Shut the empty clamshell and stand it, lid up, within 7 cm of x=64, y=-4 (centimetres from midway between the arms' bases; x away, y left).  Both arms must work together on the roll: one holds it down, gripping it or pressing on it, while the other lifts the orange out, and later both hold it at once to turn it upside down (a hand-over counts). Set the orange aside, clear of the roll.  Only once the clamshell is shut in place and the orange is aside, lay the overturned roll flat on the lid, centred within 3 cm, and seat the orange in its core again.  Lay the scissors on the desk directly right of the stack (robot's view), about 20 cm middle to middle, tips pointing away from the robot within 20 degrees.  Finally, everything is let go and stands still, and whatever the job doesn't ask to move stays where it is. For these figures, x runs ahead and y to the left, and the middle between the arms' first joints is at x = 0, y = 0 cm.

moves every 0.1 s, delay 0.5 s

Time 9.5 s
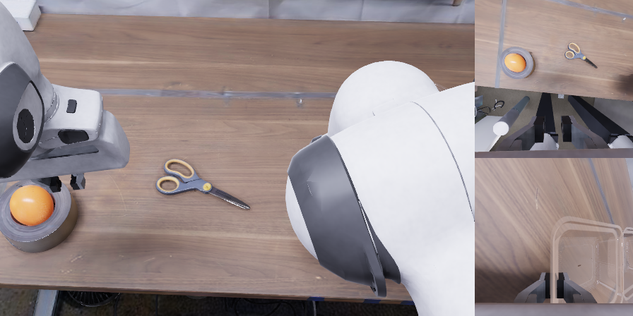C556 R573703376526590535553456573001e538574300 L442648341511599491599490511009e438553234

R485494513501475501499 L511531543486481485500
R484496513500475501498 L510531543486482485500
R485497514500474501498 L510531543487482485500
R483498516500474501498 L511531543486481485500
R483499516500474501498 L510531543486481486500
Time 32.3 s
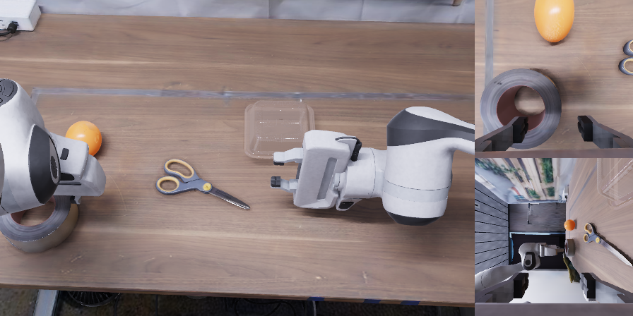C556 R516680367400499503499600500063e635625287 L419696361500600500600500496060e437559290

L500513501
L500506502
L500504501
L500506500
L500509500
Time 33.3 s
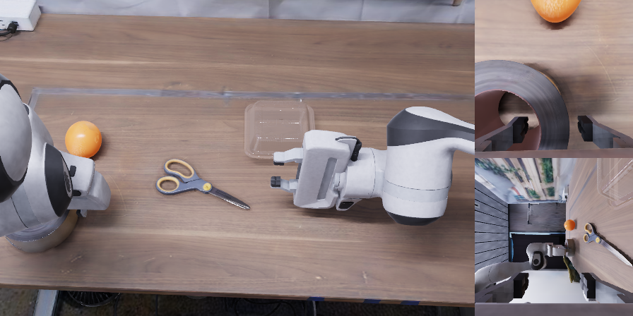C556 R516680367400499503499600500063e635625287 L418709361500600500600500496060e437565300

L500500500500500500468
L500500500500500500468
L500500500500500500468
hold
hold
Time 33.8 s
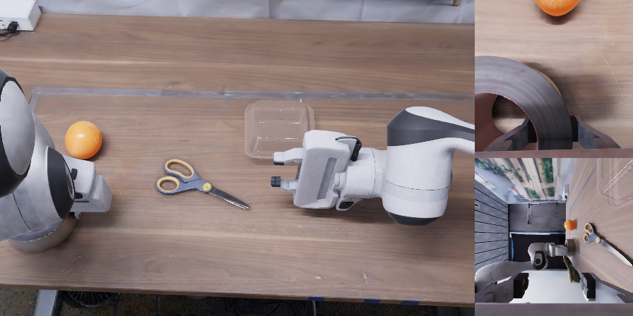C556 R516680367400499503499600500063e635625287 L418711361500600499600500497032e436566301

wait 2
L501489500
L502478500500500498490
L512462502501500489490
L520456501501500482490
L530457503501500475490
L538460505500500473490
L547465508501501472490
L547468507501500473490
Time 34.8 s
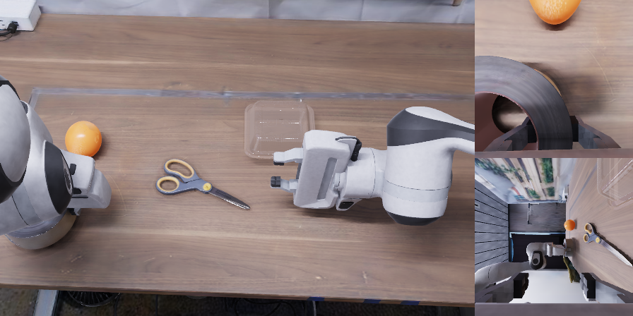C556 R516680367400499503499600500063e635625287 L420703362506600499600494497032e436563296

L550471506501500473490
L550471507501500472490
L551471508501500472490
L550473507500500473490
L550474508500500473490
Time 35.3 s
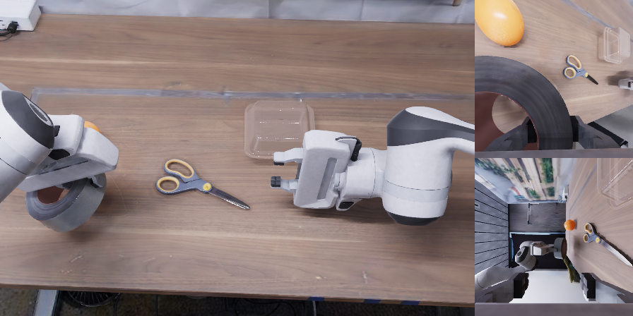C556 R516680367400499503499600500063e635625287 L442683363552586498586448498032e434556284

L550472508501499473490
L549472508501499473490
L548473507500500474490
L541477507500500478490
L534481506500499481490
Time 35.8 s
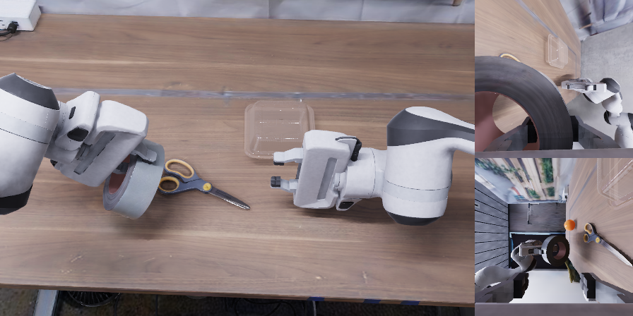C556 R516680367400499503499600500063e635625287 L469669365587549496549413499032e434557285

L522486504500499487490
L515490503500500491490
L506494503500500496490
L502496501
hold
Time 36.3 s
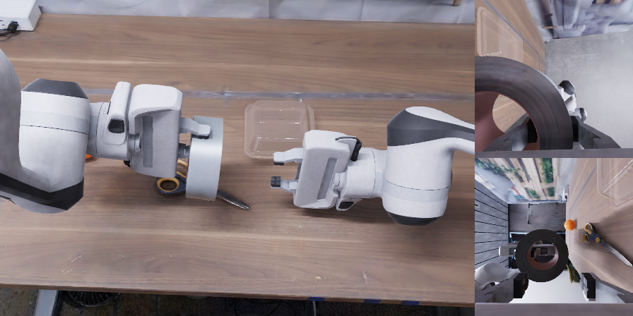C556 R516680367400499503499600500063e635625287 L493656367600508497508400500032e435560292

hold
hold
hold
hold
hold
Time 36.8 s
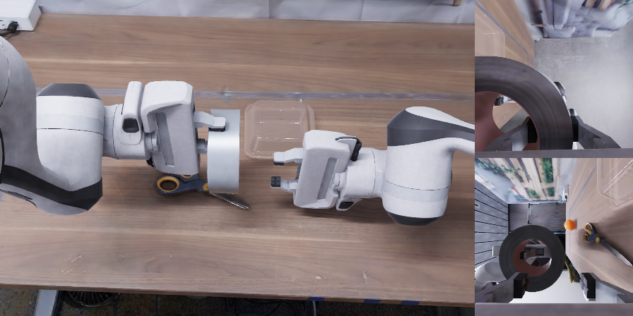C556 R516680367400499503499600500063e635626288 L497654368600500497500400501032e435561295

hold
R485501501
R471502503
R474503503
R479503504
R485500503e491499512
R479500501e489499515
R479502502
R486501503
R492500502
R492500500
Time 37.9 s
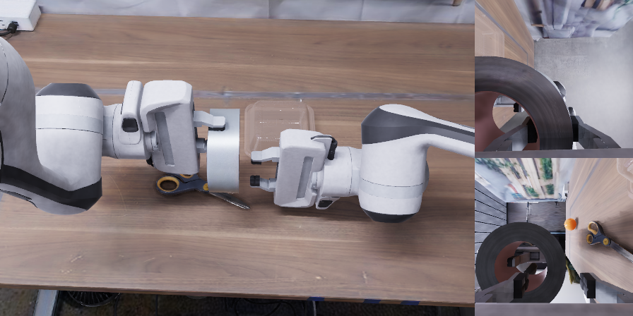C556 R505680368400499503499600500063e631629294 L497654368600500497500400501032e435561295

R491500501e493495508
R491500501e492493508
R492501502
R493500501
R496501501
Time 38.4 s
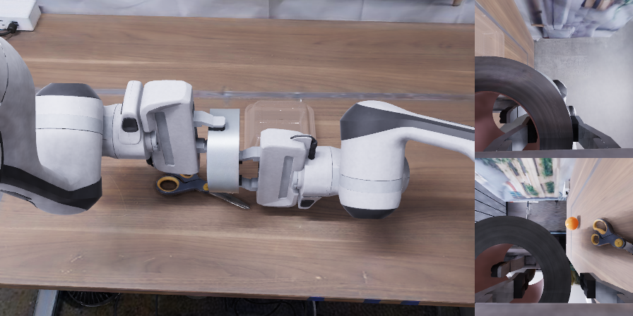C556 R498681368400500503500600500063e628629299 L497654368600500497500400501032e435561294

R498500501500501500460
R499500501500500500460e498496502
R499500500500500500460e498496502
R499500500500500500466
R499500500500500500466
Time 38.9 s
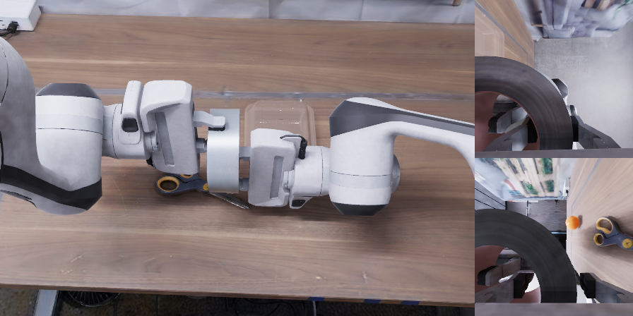C556 R495681369400500503500600500063e625628302 L497654368600500497500400501032e435561294

R499500500500500500466
hold
hold
hold
hold
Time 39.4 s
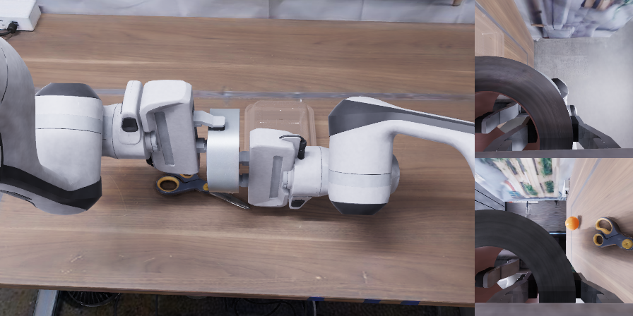C556 R494681369400500504500600500035e625627302 L497654368600499497499400501032e435561294

L501500500501500500530
L501500500501500500530
L501500500500500500529
R501499501 L499501500500500501509
R502498502
R501498501
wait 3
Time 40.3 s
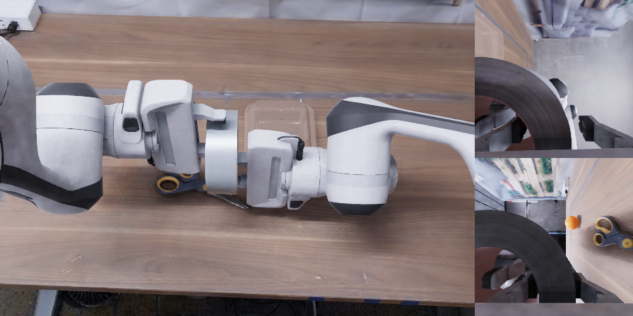C556 R494681369400501504501600500035e624627303 L497654368600500497500400500063e435561294

L490500499
L479500499
L463502501499500502500
L455504503499500504500
R504501504500500496490 L457512511500500514500
R508501508500500492490e493470503 L462519517500500523500
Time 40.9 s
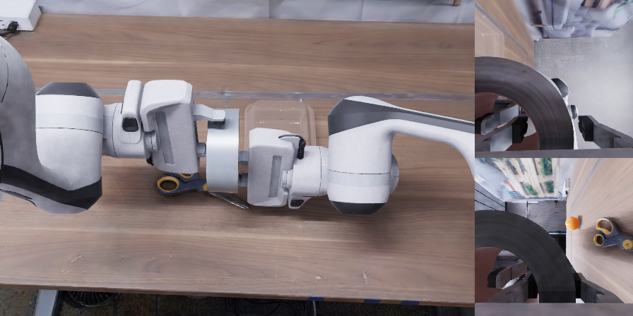C556 R494681369400500504500600500034e625627302 L496654368600500497500400500062e434561294

R514501514500499484490e486450504 L468522521499500527500
R516500517500499480490 L468522519499500526500
R520501522500499476490 L465525518499500525500
R523502523500500475490 L465524519499500525500
R524503524500500474490 L466524520499500526500
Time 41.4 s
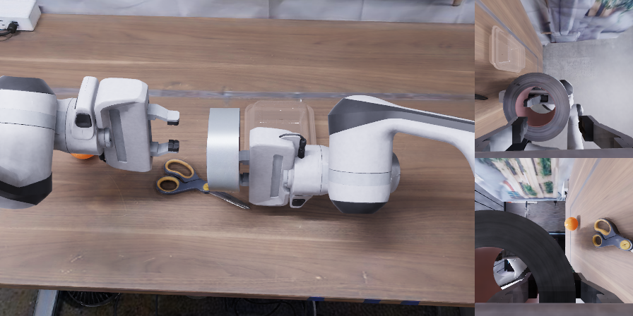C556 R496681370400505504505600500034e622621303 L474660373598521498521402499062e431561293

R523502524499500474490 L466524520499499526500
R524503525499499474490 L465524519498499526500
R526502527500499473490 L464524520498499526500
R525502526500500473490 L464524521499500526516
R525502526500500473490 L465524520499500526516
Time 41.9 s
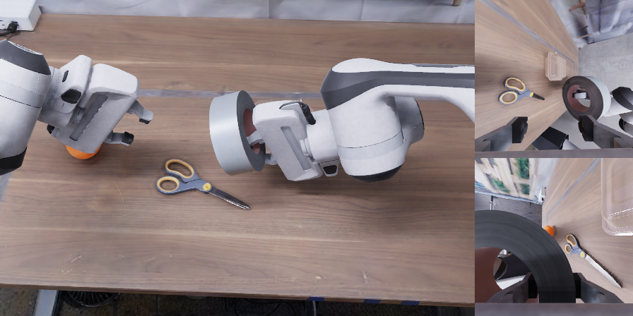C556 R508681381412547504547588498034e608593303 L456671383577564499564423499062e432561294

R525502526500500473490 L465523519499499525510
R527501528500500473490 L466522519499499525500
R526501527500500474490 L471518516499499521500
R525500526500500474490 L476516514499500518500
R522499523501500478490 L483510510500500512500
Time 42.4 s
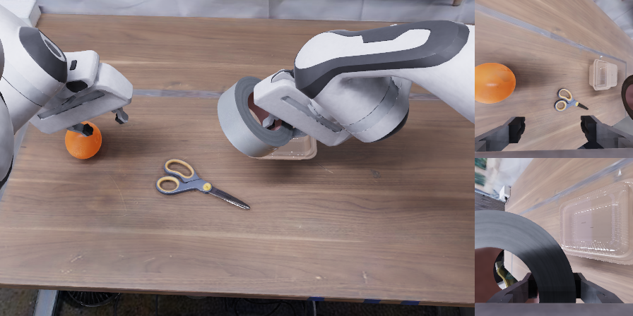C556 R521682392444583502583556497034e584574302 L437684394538593499593462500078e435565300

R518498520501500482490 L489508507500499508500
R513499515501500488490 L496504503500500503500
R509499511501500491490 L498502501
R503498506501500496490
R501498504
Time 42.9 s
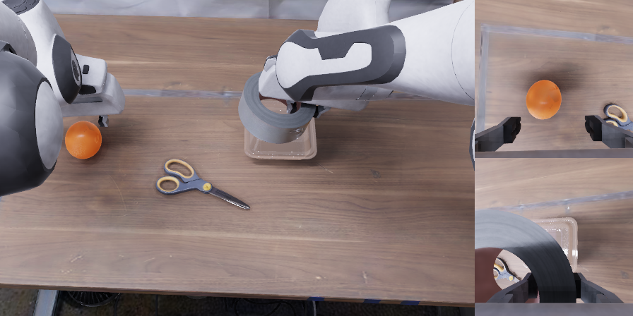C556 R535683404487599500599513496034e570573305 L423692402503600500600497500078e439571308

R501498504
R501498503
R500498503
R500498503
R500498502
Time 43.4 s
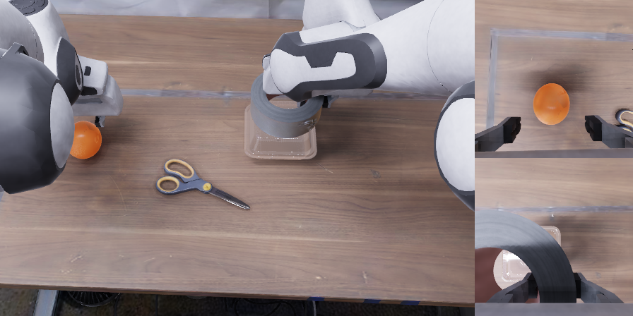C556 R539683407500600499600500496034e566575307 L422693402500600500600500500078e440572309

hold
hold
R500508500 L499510502
R500515500 L498517502
R500516501 L498518502
R500510501 L499512502
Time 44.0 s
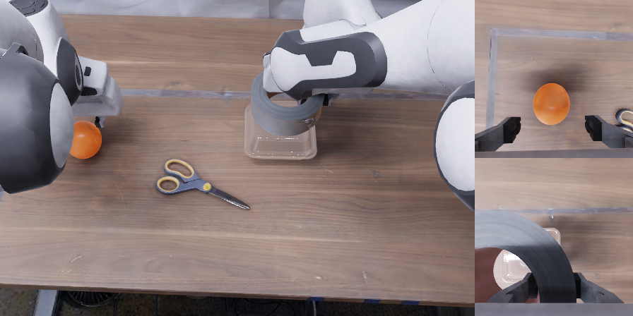C556 R539683408500600500600500496034e566575307 L422693402500600500600500500078e440573310

R500504501 L500507501
R499505500 L500509501
R500506501 L500509501
R500504501 L501504501
R500502501 L500503501
R500503500 L500505500
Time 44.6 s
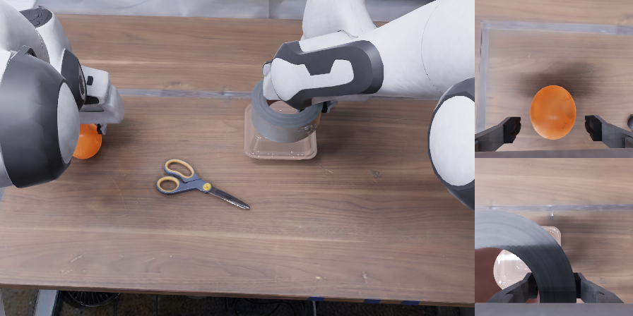C556 R539689408500600500600500497034e566577309 L421700403500600500600500500078e440576313

R500506500 L500508500
R500506501 L500507501
R499503501 L501502501500499500483
L500499501500499500483
L500499500500500500493
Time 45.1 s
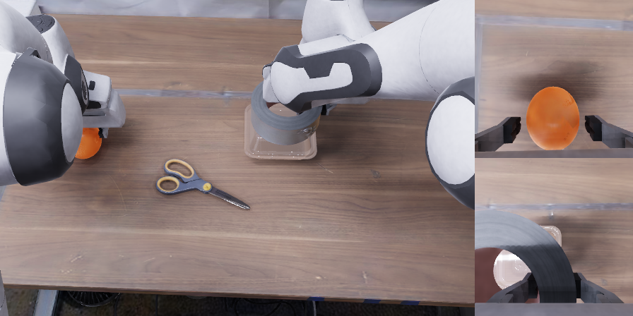C556 R539691408500600500600500497034e566578310 L421703403500600500600500500078e440578314

L500499500500500500494
L500499500500500500494
L500499500500500500494
L500499500500500500504
L500500499
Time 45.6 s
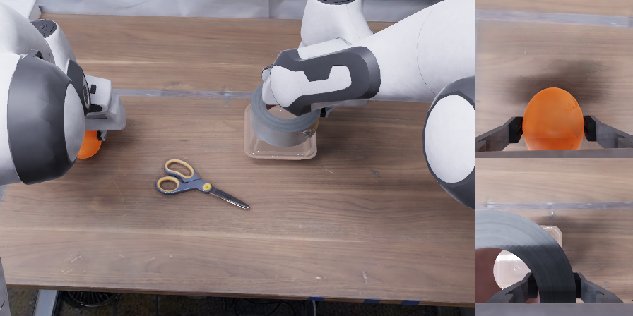C556 R539692408500600500600500496034e566579310 L421705403500600500600500501068e440578315

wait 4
R500500500500500500526 L501489500
R500500500500500500526 L502479500
R500499500500500500525 L515468501499497500500
R501501499499500500506 L527466501499495501500
R501493498 L542463503500494501500
R500483500 L546461502500493501500
R505469497 L545459502499493501500
R511463494 L545460503499492501500
R531471484 L548465505500492501500
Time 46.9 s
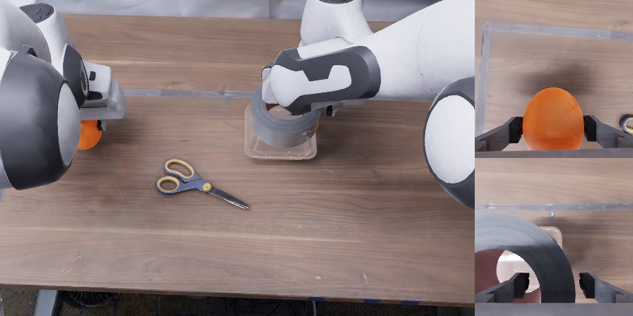C556 R539692408500600500600500496061e566577309 L427693404501600500600499504067e442573309

R546482477 L552471505500492501500
R552489474 L557482505499492501500
R546488477 L559490506499492501500
R535488481 L559498508500492501500
R530491484 L560502508500492501500
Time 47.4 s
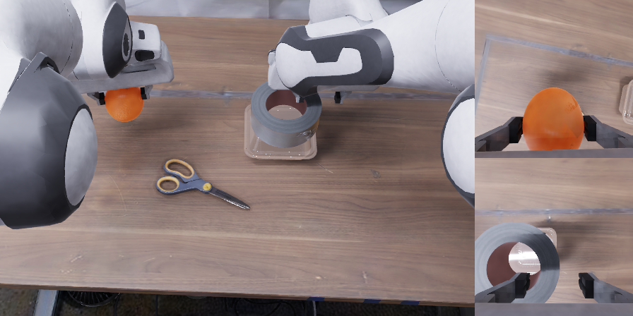C556 R544677405501600500600499496060e567571303 L453672405501600500598499518067e450566300

R520495490 L560502508500492501500
R513497493 L561500508500492501500
R504498497 L559500508500493501500
L558501508499493501500
L549501508500493501500
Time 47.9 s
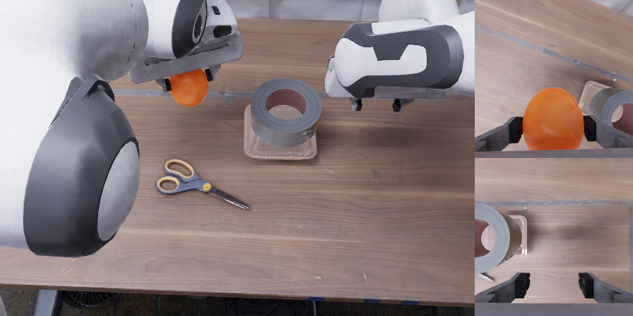C556 R566672394501600499600499496060e572563291 L483667406501600500595499531067e458567299

L541500507500494500500
L525500505500496500500
L517500504
L507501503
L502501501
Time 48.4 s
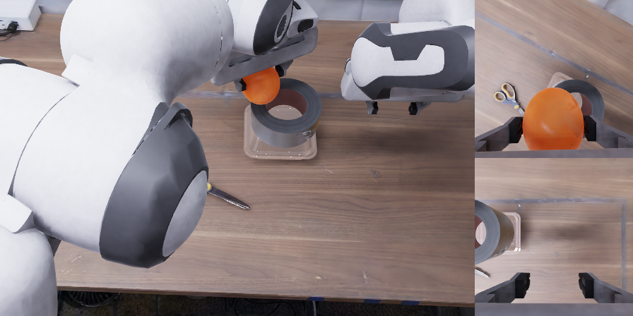C556 R571671392500600500600500496060e573561288 L518667407500600500589500545067e469575303

L499501501
hold
hold
hold
L500512500
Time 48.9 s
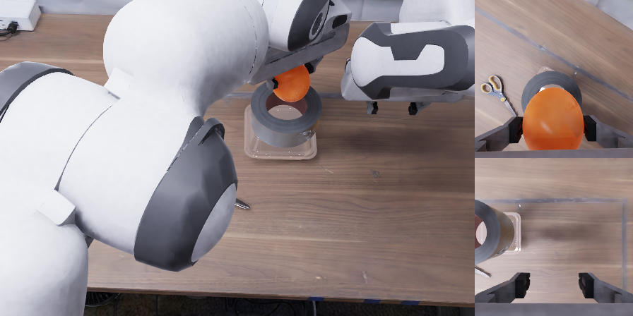C556 R571671392500600500600500496060e573561288 L526667408500600500588500548067e474580306

L500521499
L500524499
L500511500
L500506501
L500508500
L500512500
L501510501
L500505501
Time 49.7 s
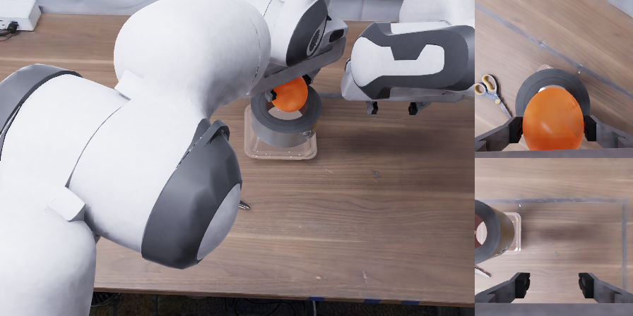C556 R571671392500600500600500496060e573561288 L526675408500600500588500548067e475582307

L500505500
L500507500
L501509500
L500506501
L500504501
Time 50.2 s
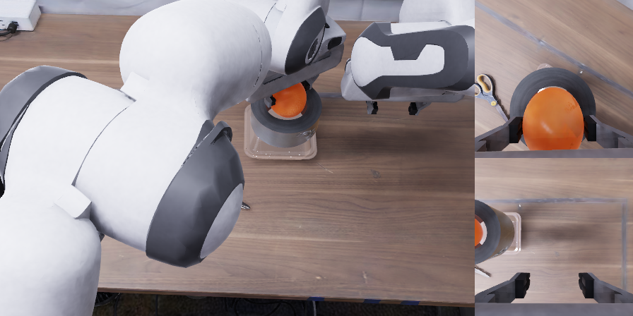C556 R571671392500600500600500496060e573561288 L526678408500600500588500548067e475584308

L500503501
L500502501
L500502501
L500502501
hold
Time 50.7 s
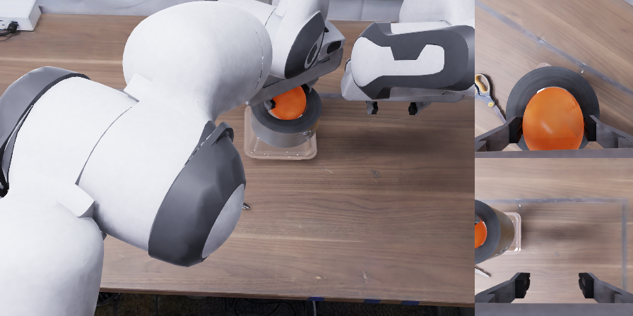C556 R571671392500600500600500496060e572560288 L526680407500600500588500548067e476584308

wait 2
R495502492500497500492 L500501500500500500514
R489504483500495500492 L500501500500500500511
R481506470501492500500 L500491500500500500508
R478506464501489500500 L500478500
R473509455500487500500 L489467495
R469510451500486500500 L477466490
R462511453501485500500 L456479482
R458510458501484501500 L444491476
R451511468500484501500 L438498474
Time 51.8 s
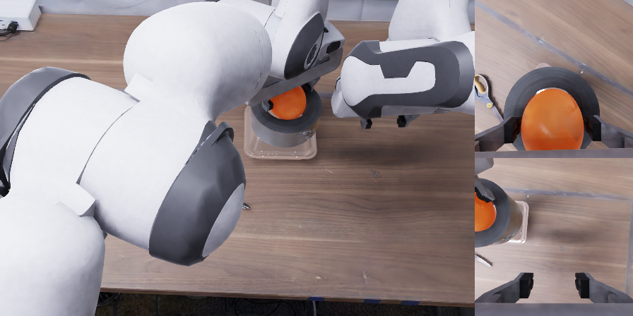C556 R563673381500600500600500509051e569557282 L526678408501600500588499548077e474582307

R448511476500484500500 L440496475
R443511485500484500500 L443494475
R442512489500485500500 L442495475
R442514498500485500500 L441495475
R442515504500484500500 L441494476
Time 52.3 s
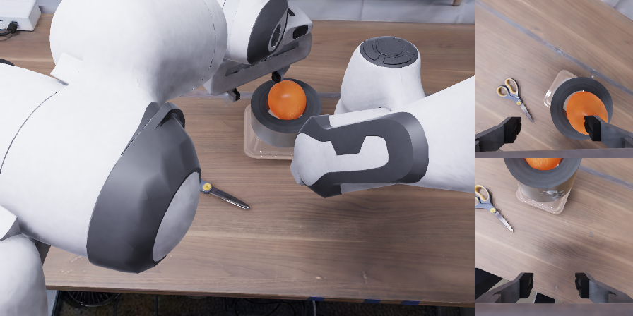C556 R542679359500600500592500538051e561553273 L503669401500600499587500549077e464570299

R446518518500484500500 L442494475
R450521528500484499500e487528548 L443496475
R459522538500484499500e484533548 L444496476
R462522541499485499500 L444495477
R473517539500488499500 L453495480
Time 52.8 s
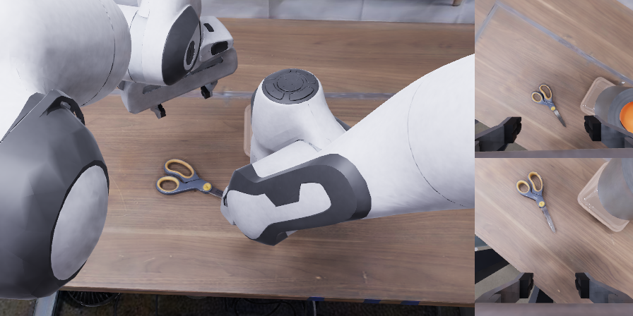C556 R513684354500600500578500562051e558556279 L474666392500600500587500549077e452560289

R478516534500490499500 L462496483
R483511520500493499500 L477498488
R488507514500496499500 L484499491
R496503507 L494499495
R499502503 L498499497
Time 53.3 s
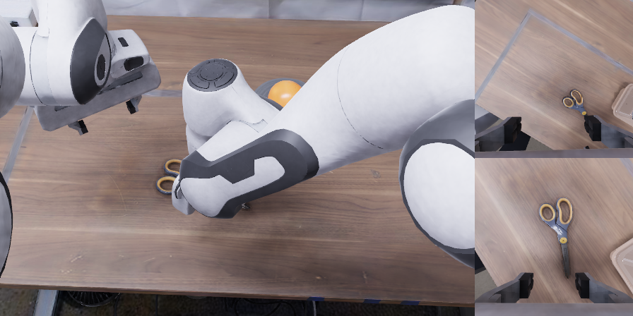C556 R490695373499600500555501584051e553571302 L441664381500600500587500549077e442554279

L501499498
L501499498
L501499498
hold
hold
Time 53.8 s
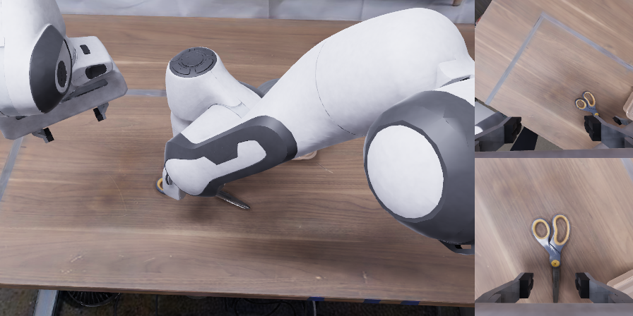C556 R485699379499600500549501587051e551579309 L433664378500600500587500548077e439553275

hold
hold
hold
hold
R500513500500501500500
R500524501500502500500
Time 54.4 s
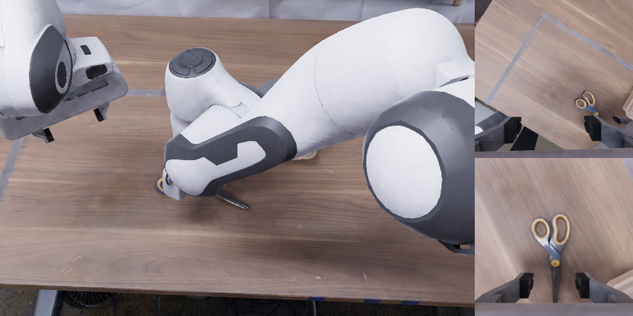C556 R485699379500600500548500588051e550580310 L433663378500600500588500548077e438553275

R500525501
R500517502
R500510501
R499512500
R499512500
R500508501
R500506501
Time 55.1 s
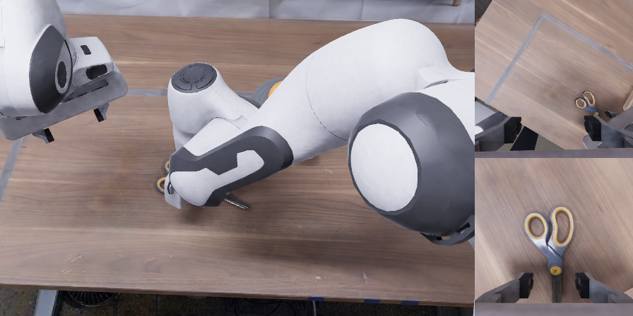C556 R485708379500600500550500587051e549584313 L433663378500600500588500548077e438553275

R499507501
R499508501
R499507501
R500503500
R500501500500501500460
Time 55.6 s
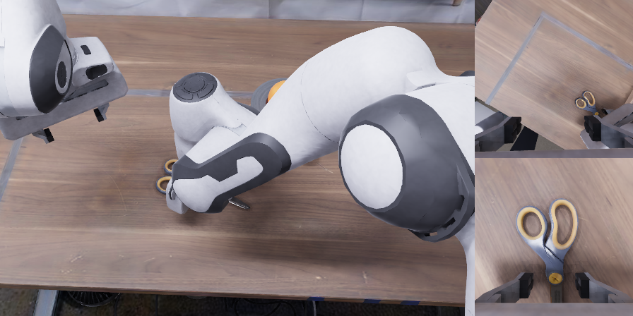C556 R485713379500600500550500587051e548587315 L433663378500600500588500548077e438553275

R500500500500501500460
R500499500500500500465
R500499500500500500476
R500499500500500500476
R500499500500500500476
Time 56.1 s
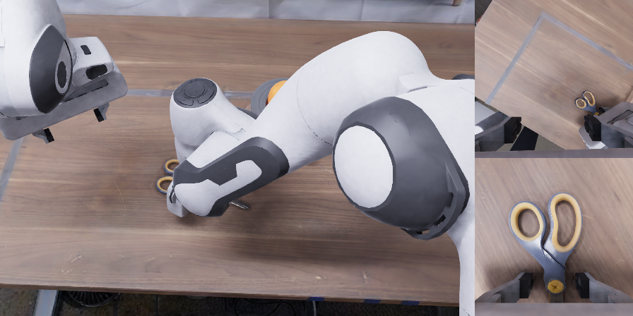C556 R485715379500600500550500586043e547589316 L433663378500600500588500548077e438553275

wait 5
R500490498
R500479497500499500490
R506472480500491500490
R514475464499483500490
R529484451499479501490
R539487452501477501490
